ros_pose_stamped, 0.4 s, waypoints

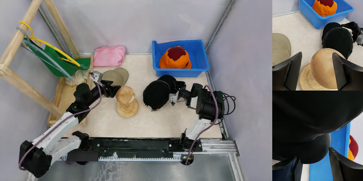R 399 -280 74, 65 71 -28, 36 5 93, 48. L 290 105 266, 75 -65 -8, -62 -74 25, 59. Camera -166 -38 983, 50 2 -87, 1 -100 -2
right_pose: {position: {x: 0.3993, y: -0.2803, z: 0.0736}, orientation: {x: 0.375, y: 0.708, z: 0.579, w: 0.151}}
right_gripper: {position: 0.0484}
left_pose: {position: {x: 0.2896, y: 0.1052, z: 0.2663}, orientation: {x: 0.715, y: -0.166, z: 0.601, w: 0.317}}
left_gripper: {position: 0.0594}

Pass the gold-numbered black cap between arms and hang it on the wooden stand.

right_pose: {position: {x: 0.4152, y: -0.2590, z: 0.1241}, orientation: {x: 0.300, y: 0.660, z: 0.661, w: 0.192}}
right_gripper: {position: 0.0116}
left_gripper: {position: 0.0600}
